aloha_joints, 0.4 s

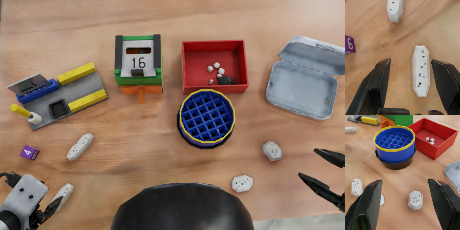R joints 45 -49 -44 -23 53 3 69, 147 -237 157, 59 70 -40, 73 -67 -9, 49. L joints 33 34 46 -40 -1 36 -74, 120 274 52, 46 -31 -83, -63 -78 -6, 46. Camera 113 16 689, 25 -1 -97, -4 -100 0
[0.576, 0.601, 0.806, -0.690, -0.017, 0.631, -1.284, 0.56, 0.783, -0.850, -0.770, -0.403, 0.918, 0.045, 1.203, 0.60]

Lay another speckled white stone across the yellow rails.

[0.649, 0.584, 0.827, -0.631, -0.106, 0.541, -1.278, 0.57, 0.783, -0.850, -0.770, -0.403, 0.918, 0.045, 1.203, 0.62]
